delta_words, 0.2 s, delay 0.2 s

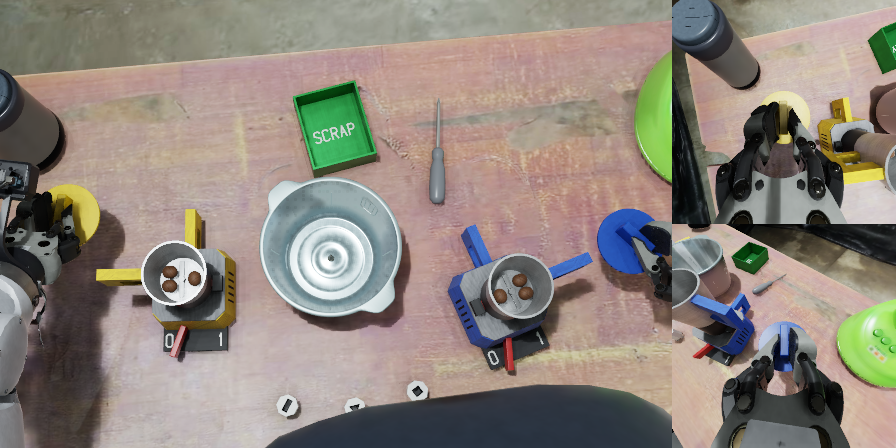R 366 942 191, -62 43 65, 72 -1 70, 11. L -331 931 219, 7 71 70, 99 0 -10, 12. Camera 1082, 0 98 22, 100 0 0

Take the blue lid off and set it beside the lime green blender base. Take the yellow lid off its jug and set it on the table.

R right 11 down 47 away 3 tipright 1 close 11 L left 9 down 51 near 18 cw 5 close 12
